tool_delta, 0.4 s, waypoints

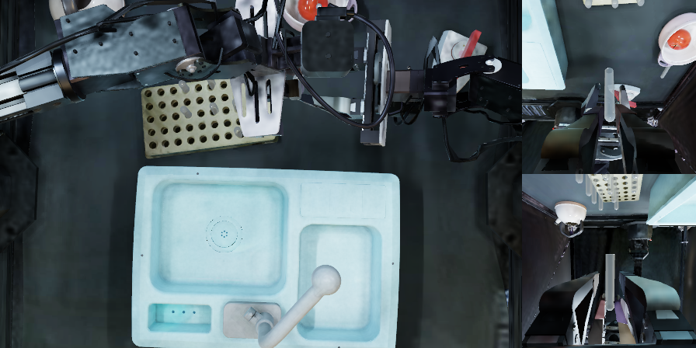R 56 660 141, -94 35 6, -6 0 -100, 24. L 43 623 139, 51 86 3, -5 -1 100, 8. Camera 875, 0 100 4, 100 0 0

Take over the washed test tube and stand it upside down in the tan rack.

R499503489500500500501 L500500500500500500492
